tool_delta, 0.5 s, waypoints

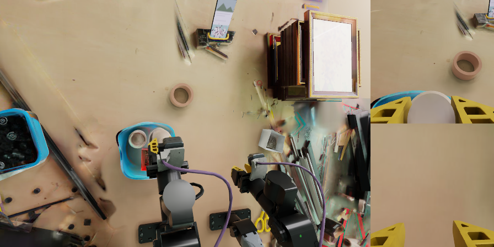R 344 568 -162, -3 91 40, 100 -1 10, 38. L 50 469 -49, -7 59 80, 100 1 8, 31. Camera 723, 23 97 0, 97 -23 0

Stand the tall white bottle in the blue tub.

R500500500500500500499 L490500507500502501469
